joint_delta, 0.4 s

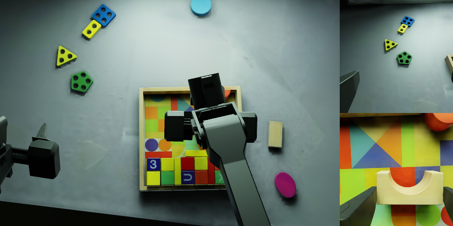R joints 22 123 100 -51 4 14, 448 -83 53, 28 4 -96, 14 -99 0, 56. L joints -1 69 73 -45 0 -1, 348 245 272, 76 -1 -65, 0 -100 1, 86. Camera 241 -31 986, 23 4 -97, 15 -99 0

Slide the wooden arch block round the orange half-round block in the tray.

R447577622462482438494
